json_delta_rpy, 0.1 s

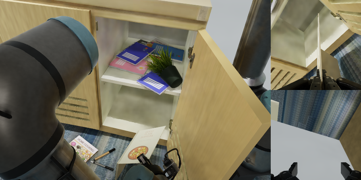R 364 -852 870, 47 -2 -88, 2 100 -1, 88. L 98 -131 297, 87 10 -49, -36 -54 -76, 3. Camera -326 -4 1006, 77 -13 -63, -11 -99 6

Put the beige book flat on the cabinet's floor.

{"left": {"position": {"x": 4.8, "y": 9.2, "z": 10.8}, "rotation": {"roll": -0.2, "pitch": -0.1, "yaw": -2.6}, "grip": 0.00}}
